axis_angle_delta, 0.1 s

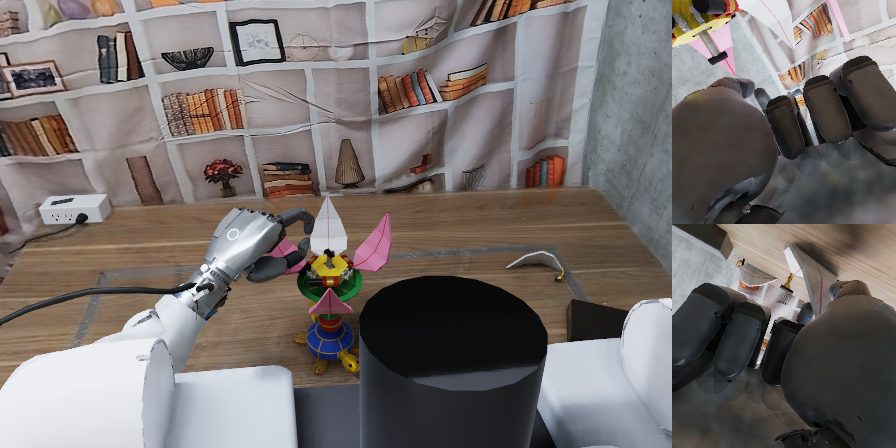R 373 -266 38, 67 -9 -74, -66 38 -65, 22, tips -31 -156 225, -27 -183 226, -7 -148 128, 12 -151 122, 32 -151 116. L 503 41 272, 51 -75 -43, 57 -7 82, 4, tips -35 160 224, -36 171 225, -12 147 136, 10 150 133, 29 151 125. Camera -204 71 813, 80 -8 -59, -10 -99 0

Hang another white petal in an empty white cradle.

right position: 0.7 -0.1 -0.6; rotation: -0.28 -0.82 -0.50 0.3; gripper: 2.4; thumb: 0.0 -0.1 0.0; index: 0.0 0.0 0.0
left position: 0.0 0.0 0.0; rotation: 0.95 -0.17 0.27 0.1; gripper: 0.4; index: 0.0 0.0 0.0; ring: 0.0 0.0 0.0
